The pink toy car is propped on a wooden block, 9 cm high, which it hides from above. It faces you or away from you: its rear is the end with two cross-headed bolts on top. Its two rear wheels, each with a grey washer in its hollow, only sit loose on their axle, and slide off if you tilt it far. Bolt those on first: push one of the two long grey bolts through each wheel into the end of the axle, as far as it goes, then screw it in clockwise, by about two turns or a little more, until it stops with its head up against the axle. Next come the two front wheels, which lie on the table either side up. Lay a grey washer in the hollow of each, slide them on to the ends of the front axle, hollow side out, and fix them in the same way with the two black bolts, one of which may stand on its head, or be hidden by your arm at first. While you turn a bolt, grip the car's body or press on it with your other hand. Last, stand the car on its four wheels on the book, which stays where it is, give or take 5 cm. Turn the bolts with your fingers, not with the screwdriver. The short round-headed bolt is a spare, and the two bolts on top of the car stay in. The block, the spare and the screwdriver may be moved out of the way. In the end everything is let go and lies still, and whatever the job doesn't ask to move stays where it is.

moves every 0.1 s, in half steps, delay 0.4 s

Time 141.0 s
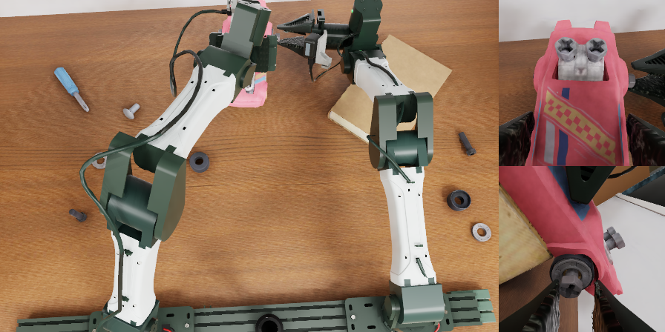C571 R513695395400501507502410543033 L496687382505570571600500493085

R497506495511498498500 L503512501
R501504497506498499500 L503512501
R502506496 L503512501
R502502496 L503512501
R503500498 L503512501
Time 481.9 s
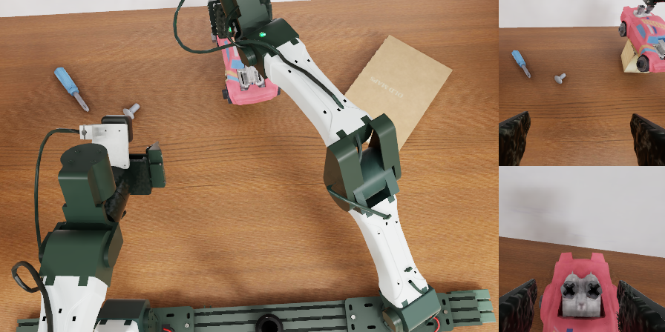C571 R491673399484553583598501518073 L446668317500558582600500500093

R499514498
R499514498
R499514498
R499514498
R499514498
R499512498
R497510499
R498506501
R498504501
R498504501
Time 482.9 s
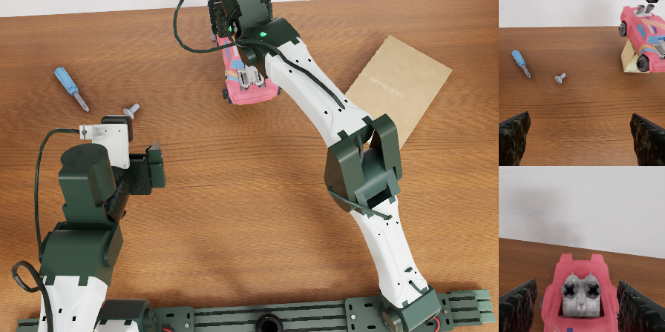C571 R492673399484553583598501518073 L446668317500558582600500500093

R498504501
R498504501
R498504501
R498504501
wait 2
R500504500
hold
R501514506
R503526512497500499500
R503536517
R505542520496500498500
R506534518
R505524516499500498500
R503522512
R502528511499500498500
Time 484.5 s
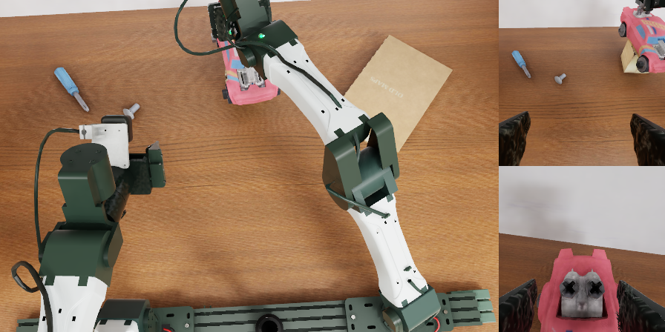C571 R491678400484556582598501519073 L446668317500558582600500500093

R502520508
R504514507
R504504507
R504500507
R504500507
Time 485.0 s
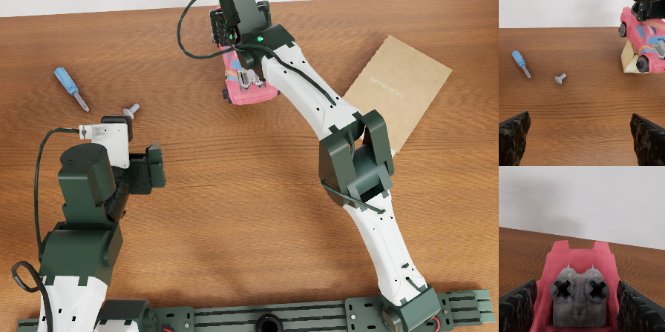C571 R491685401485558580598499519073 L446668317500558582600500500093

R503500505
R503498505
hold
R499498503500500500460
R498498501500500500460
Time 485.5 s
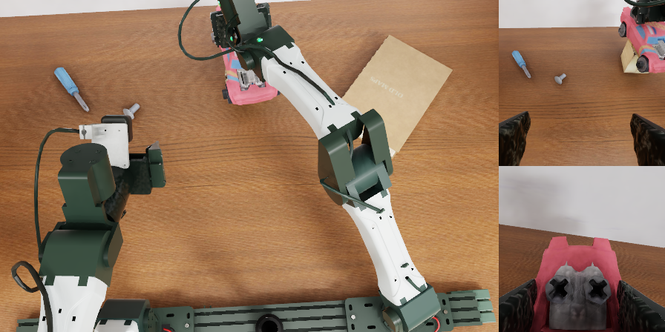C571 R492686401485558580598499519073 L446668317500558582600500500093

R500500500499500498478
R501502497499502498484
R501502497500502500484
R501502497500502500484
R501490497
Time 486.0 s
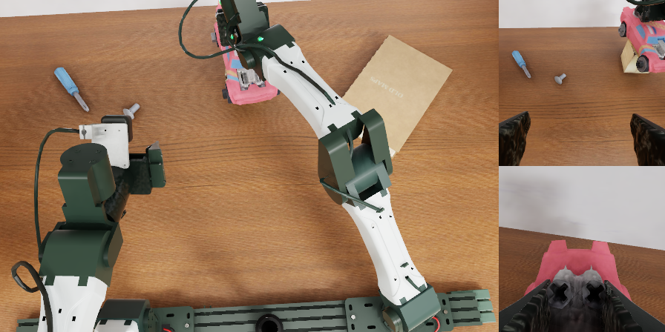C571 R492685402485557580598499519047 L446668317500558582600500500093

R502480496503500501490
R501466497504500502490
R501456497506500503490
R501444497507502505490
R502434496510502506490
R502432496510502506490
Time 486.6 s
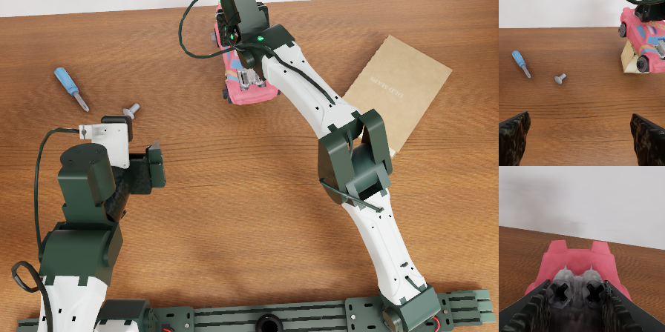C571 R492685402485558580598499519047 L446668317500558582600500500093

R502434496510500506490
R502434496510500506490
R501434497510500506490
R502434496510502506490
R501434497510502506490
R502436496510502506490
R501438497510500506490
R501448497507500505490
R502472499
R500500500
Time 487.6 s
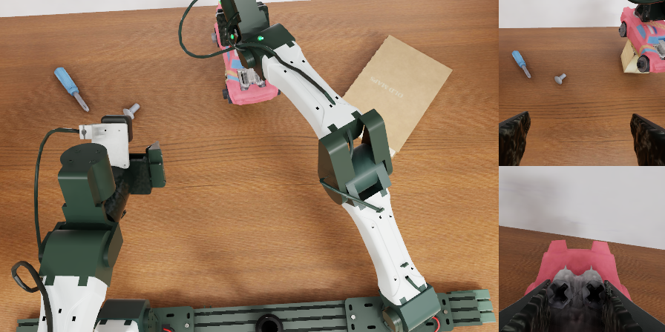C571 R492685402485558580598499519047 L446668317500558582600500500093

R499516503
R499518503
R499516503
R499516503
R499516503
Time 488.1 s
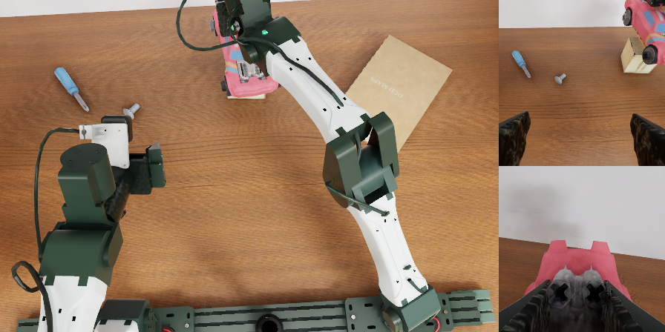C571 R492675402483554583598501519047 L446668317500558582600500500093

R499516503
R498516501
R498514501
R498514501
R523504508499506498490
R544490512499510498490
R573484518500516500490
R591478521501522502490
R588474516503522501490
R586470508503520501490
R584462502504520502490
R575448498507518505490
R582438499510518506490
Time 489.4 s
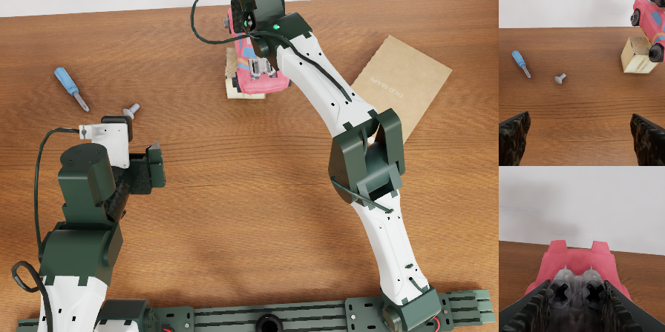C571 R502678405490556582599500512047 L446668317500558582600500500093

R589436497511520503490
R580440495509518504490
R586448492508520502490
R586452489508520502490
R578454487508518502490
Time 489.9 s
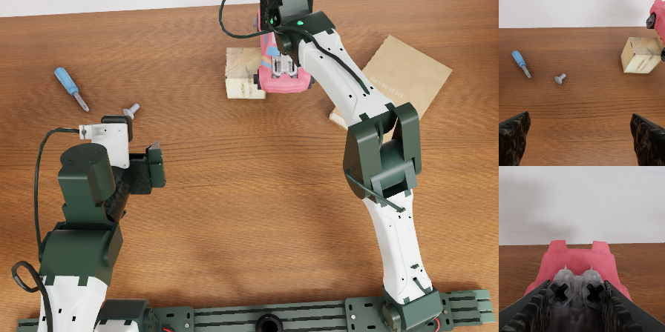C571 R518681407501558581600499499047 L446668317500558582600500500093

R582452485508520502490
R587452482508520502490
R580450482510518501490
R585452479510520501490
R585456476510522501490
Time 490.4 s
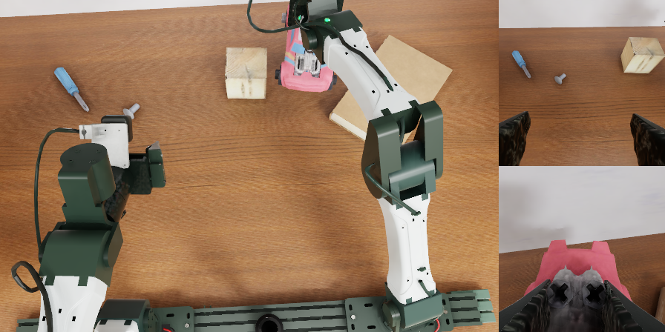C571 R535681407511558580599499487047 L446668317500558582600500500093

R577460474508520502490
R581464472507520500490
R584466470507520500490
R577464469509518499490
R579466466509520499490
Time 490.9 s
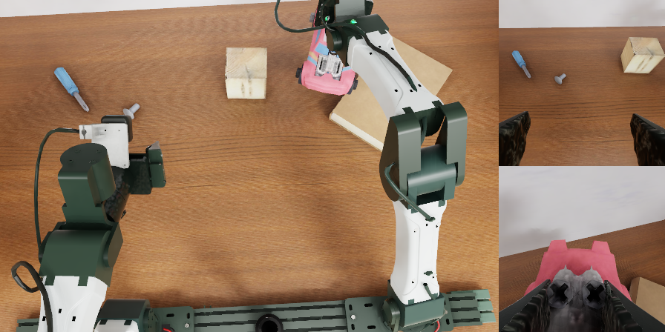C571 R552681404523558578596499473047 L446668317500558582600500500093

R582468462509522499490
R573468462507520500490
R576472460507520500490
R579474457509522499490
R573474458509520499490
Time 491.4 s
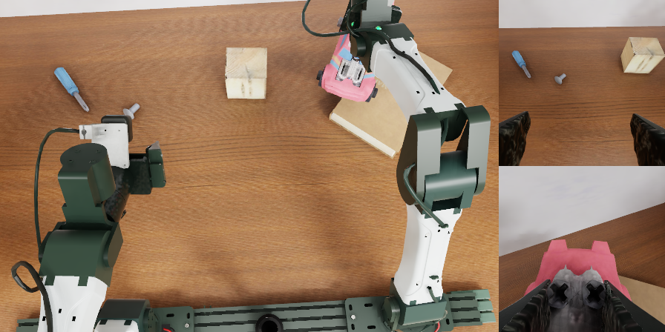C571 R566683401531558575593499463047 L446668317500558582600500500093

R570478457506520499490
R561478458506518499490
R553478460506516499490
R545476465508514498490
R532474472509510499490
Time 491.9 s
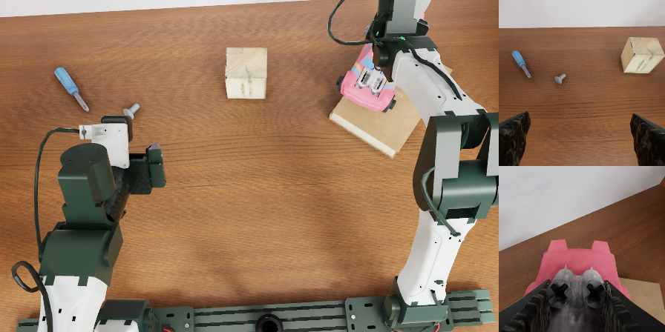C571 R582685394541558571587499451047 L446668317500558582600500500093

R524478477506508499490
R516482479506506499490
R513484483506504499490
R512488481506504499490
R513488483506504499490
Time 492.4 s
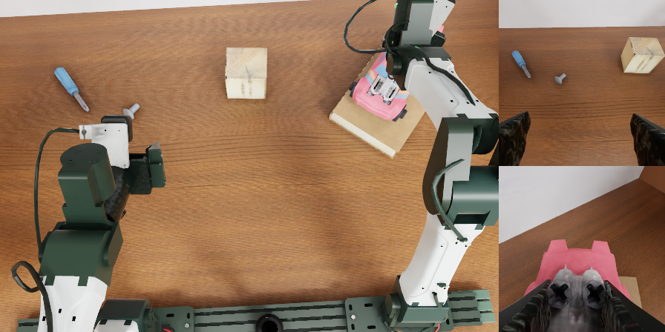C571 R591688389547558567582499443047 L446668317500558582600500500093

R513490483506504499490
R512490484504504500490
R509486483
R508484486
R506482487
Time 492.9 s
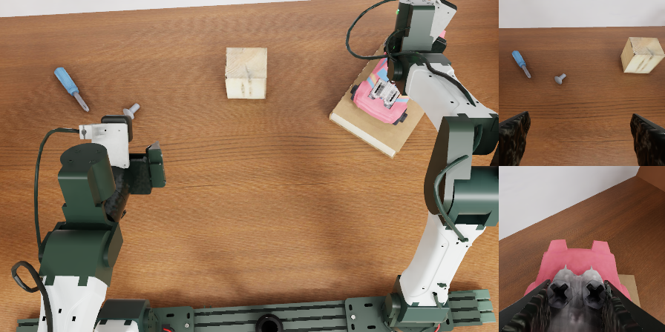C571 R592690389548557567582500442047 L446668317500558582600500500093

R506482487
R506482487
R506482487
R506478490
R504476495
R502482499
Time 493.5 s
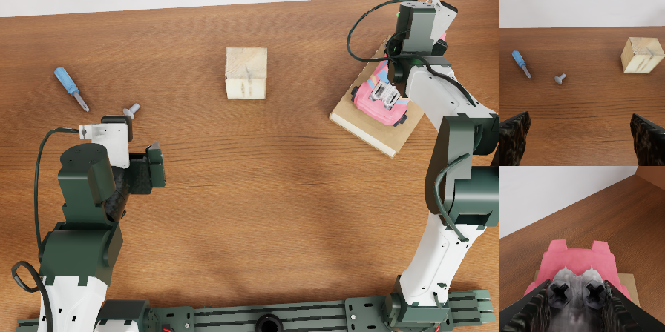C571 R592691388548557567581500442047 L446668317500558582600500500093

R502494499
R501506497
R499506498
hold
hold
